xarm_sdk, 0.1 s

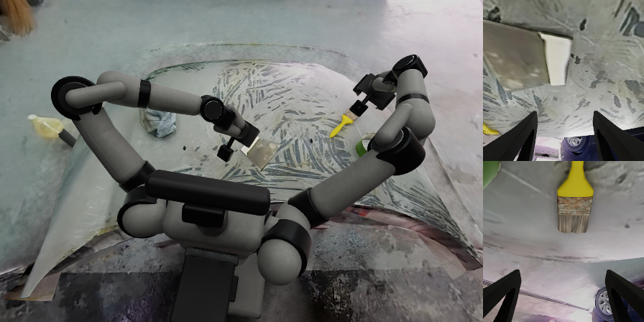R 599 -435 1091, 30 -18 -94, 57 82 3, 75. L 393 -19 1057, 40 -19 -90, 45 89 1, 49. Base. Camera -62 -57 1797, 43 5 -90, 16 -99 3
right.set_servo_cartesian([599.1, -434.8, 1091.2, 178.1, 20.4, 144.3])
right.set_gripper_position(706)
left.set_servo_cartesian([393.2, -18.7, 1056.9, 179.3, 26.3, 152.8])
left.set_gripper_position(465)
base.move(0.0, 0.0, 0.0)

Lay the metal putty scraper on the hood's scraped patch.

right.set_servo_cartesian([599.3, -434.8, 1091.4, 178.1, 20.5, 144.3])
right.set_gripper_position(707)
left.set_servo_cartesian([376.6, 8.6, 1084.5, 179.4, 26.2, 152.9])
left.set_gripper_position(476)
